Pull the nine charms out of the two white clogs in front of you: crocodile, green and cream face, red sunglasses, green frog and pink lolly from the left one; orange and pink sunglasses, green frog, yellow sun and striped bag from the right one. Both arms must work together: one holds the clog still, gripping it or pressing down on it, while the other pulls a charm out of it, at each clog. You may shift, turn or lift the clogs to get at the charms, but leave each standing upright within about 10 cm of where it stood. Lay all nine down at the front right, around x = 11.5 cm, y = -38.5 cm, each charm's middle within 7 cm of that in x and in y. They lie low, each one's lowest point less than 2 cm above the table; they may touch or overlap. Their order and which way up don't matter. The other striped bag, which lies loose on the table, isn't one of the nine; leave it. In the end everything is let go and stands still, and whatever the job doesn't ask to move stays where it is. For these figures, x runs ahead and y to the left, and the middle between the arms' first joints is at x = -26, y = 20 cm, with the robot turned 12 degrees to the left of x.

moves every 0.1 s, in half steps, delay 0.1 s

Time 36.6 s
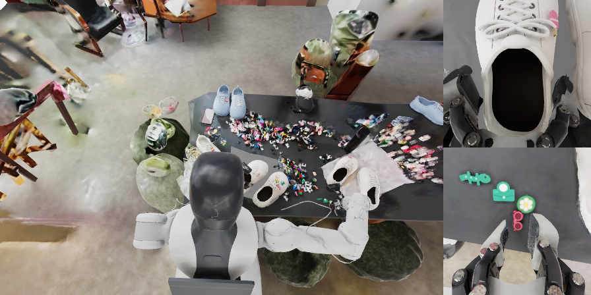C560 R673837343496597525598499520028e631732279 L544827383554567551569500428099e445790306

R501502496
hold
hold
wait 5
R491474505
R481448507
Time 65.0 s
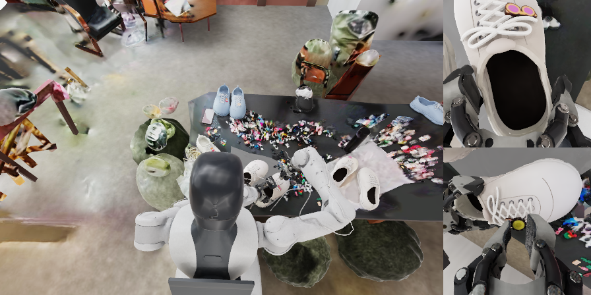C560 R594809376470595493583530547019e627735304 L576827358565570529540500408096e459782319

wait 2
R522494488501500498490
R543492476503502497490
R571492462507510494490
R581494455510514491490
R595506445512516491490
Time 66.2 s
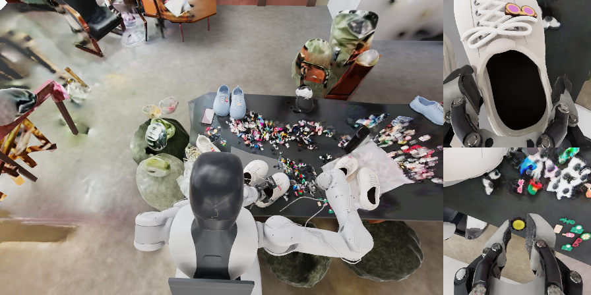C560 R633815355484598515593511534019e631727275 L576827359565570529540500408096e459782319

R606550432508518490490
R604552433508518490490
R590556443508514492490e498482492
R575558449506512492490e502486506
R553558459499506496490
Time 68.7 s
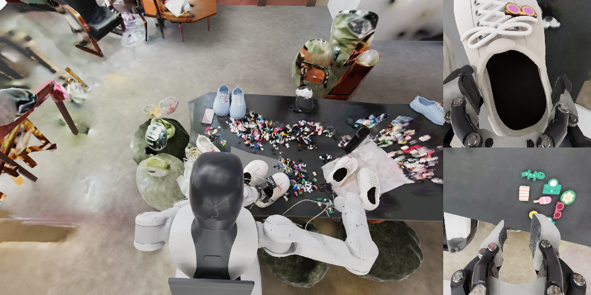C560 R651823341490597523597504526030e629722266 L576827359565570529540500408096e459782319

R385442552504478515500
R383446550502476516500
R377456552502476516500
R374464555505476517500e507504533
R379478549503476518500e510508543
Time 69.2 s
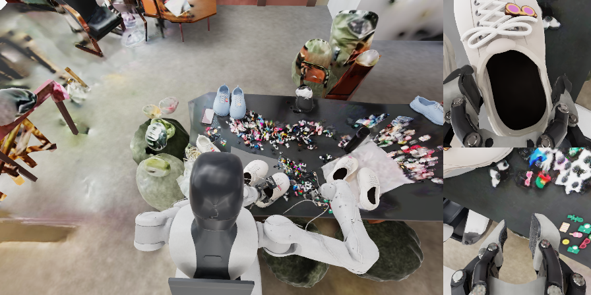C560 R620811354471593521588517545030e630723268 L576827359565570529540500408096e459782319

R387492541500476516500
R402504535501480512500
R416512533501486510500
R436518523500494506500
R451518517
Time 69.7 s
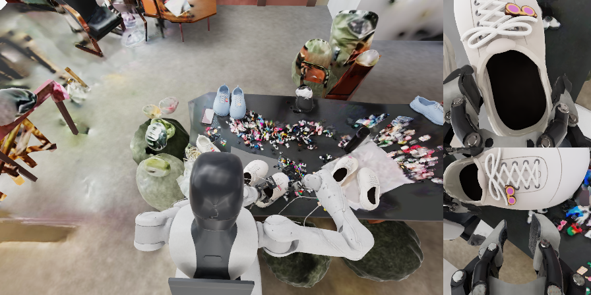C560 R598812362460590517579525556030e631726278 L576827359565570529540500408096e459782319

R473512507
R488504503
hold
hold
R490514503502498499500
R485526506
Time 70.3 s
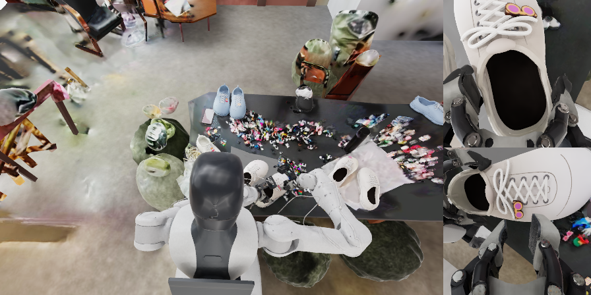C560 R594814364460590518579524557030e631728281 L576827359565570529540500408096e459782319

R482528503
R486524504
R490520503
R492516502
R496510501498500501470
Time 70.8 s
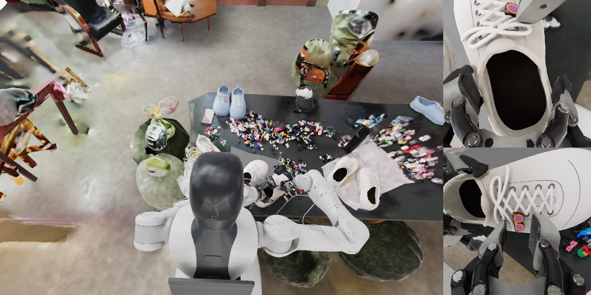C560 R592819365460590517578524557030e631730283 L576827359565570529540500408096e459782319

R498504501500500500470
R498504499500500500483
R498502499500500500487
R498502499498500501487
R498502499498500501487
R503492497
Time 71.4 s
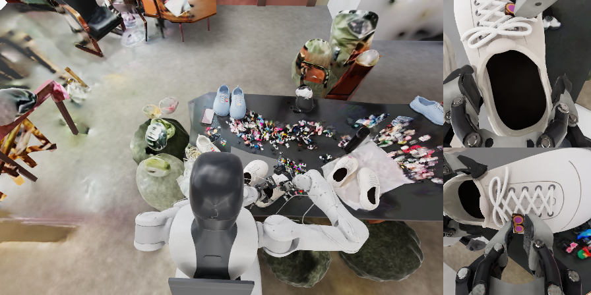C560 R591820365460590517578524557013e631730283 L576827359565570529540500409096e459782319

R509482494
R522454488
R531432485
R522450498
R507482504
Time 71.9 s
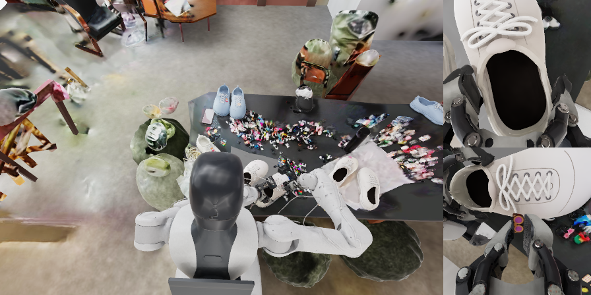C560 R596811362460590516578525557013e631727279 L576827358565570528540500408096e459782319

hold
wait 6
R525500491501504498490
R549500483500510494490
R575502471499516488490
R586504464499518488490
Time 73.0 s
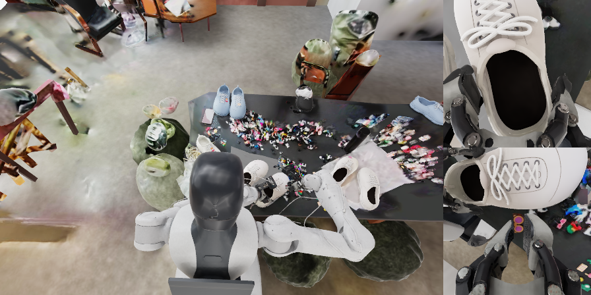C560 R604809360465592519583521553012e631724274 L576827358565570528540500408096e459782319

R603508458498520486490
R614514453498524484490
R616532452498524484490
R615550450498522484490
R607562450496522486490e499484502
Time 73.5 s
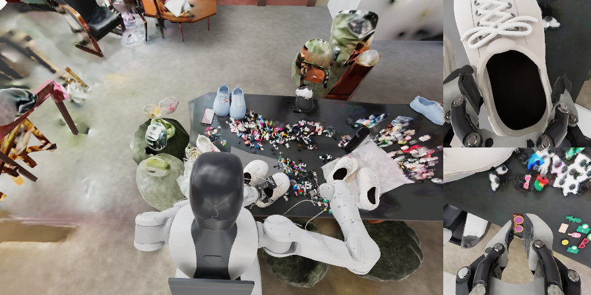C560 R632815349481595525593509536012e629719266 L576827358565570528540500408096e459782319

R601568452496522486490e501490512
R588570458496518486490
R573568464497516488490
R545562475497508495490
R524562483498504499490
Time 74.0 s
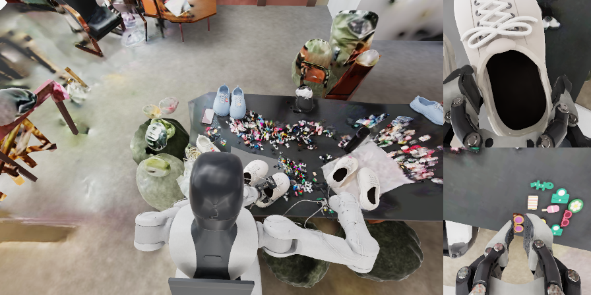C560 R651829341494596526598500522012e630719268 L576827358565570528540500408096e459782319

R508550492
R504538493
R501520498498498499519
R501508496498498499518
R501502498500500500514
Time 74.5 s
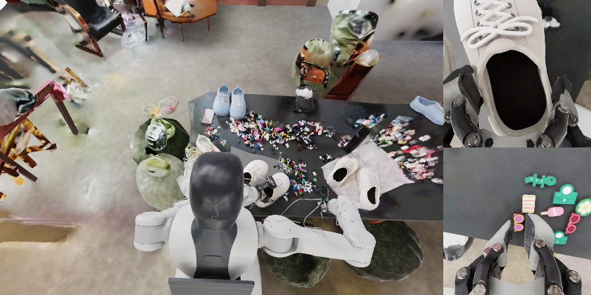C560 R654838340495597525598500521027e631723273 L576827358565570528540500408096e459782319

hold
R501502498
R501502496
hold
hold
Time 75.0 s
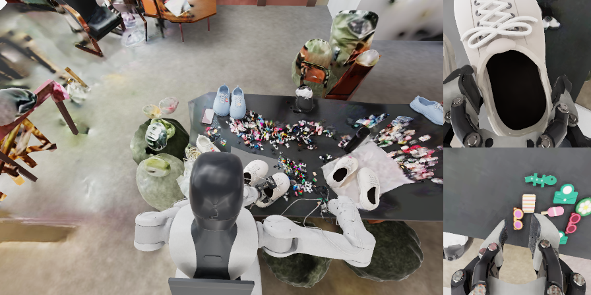C560 R654838340495597525598500521030e631723272 L576827358565570528540500408096e459782319

hold
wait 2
R500486500 L500502500500498500525
R500472500 L500502500500498500525
R499456504500500500540 L500500500500500500520
R500446508502500499540 L508490498499502498505
